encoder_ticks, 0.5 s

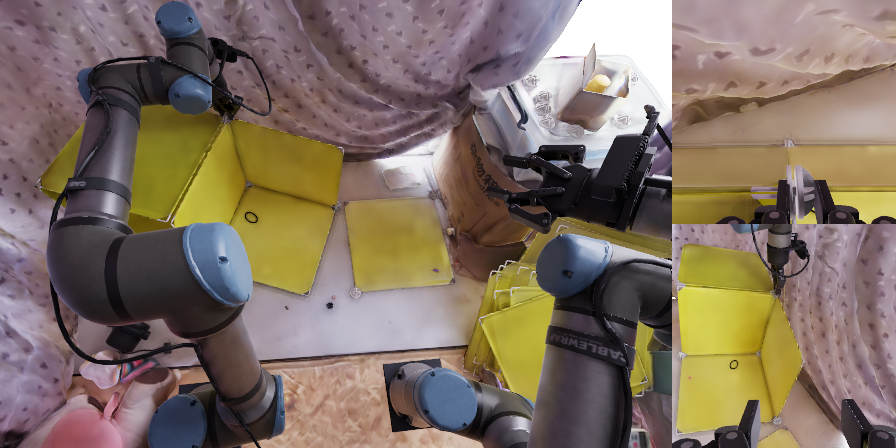R joints -113 -58 -107 -73 142 -70, 332 -324 656, 61 61 -51, 78 -57 26, 57. L joints -84 -118 -67 -75 86 27, 748 194 380, 20 -7 -98, -36 -93 -1, 19. Camera 64 -7 1098, 41 -8 -91, -9 -99 5
767,1383,830,1212,3660,1255,57,1092,706,1286,1194,3027,2350,19

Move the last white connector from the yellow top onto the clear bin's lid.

767,1383,830,1212,3660,1255,57,1098,745,1314,1127,3026,2355,0
